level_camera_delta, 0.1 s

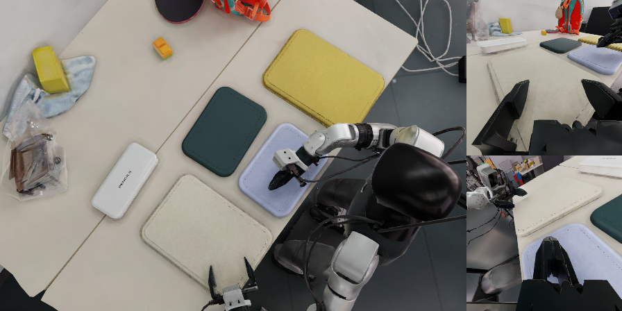R 101 1155 199, -69 41 -59, -50 33 80, 0. L -12 1166 -1, -23 21 95, 97 -7 25, 83. Camera 1217, 0 97 24, 100 0 0

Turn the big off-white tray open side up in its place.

R492505466510486498500 L494498464497486492500
